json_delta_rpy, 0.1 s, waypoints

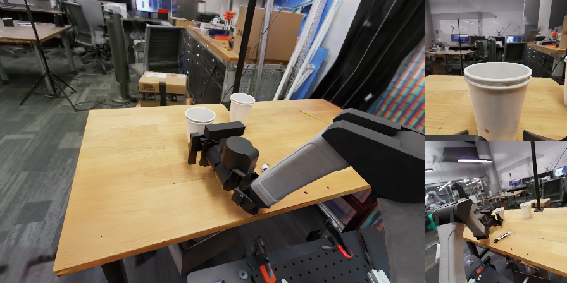R 507 223 32, 99 9 7, 9 -100 0, 74. Camera 27 395 393, 76 -33 -56, -32 -94 11

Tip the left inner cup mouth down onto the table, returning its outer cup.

{"arm": {"position": {"x": 16.7, "y": 0.5, "z": -10.7}, "rotation": {"roll": -0.6, "pitch": 2.5, "yaw": 0.5}}}
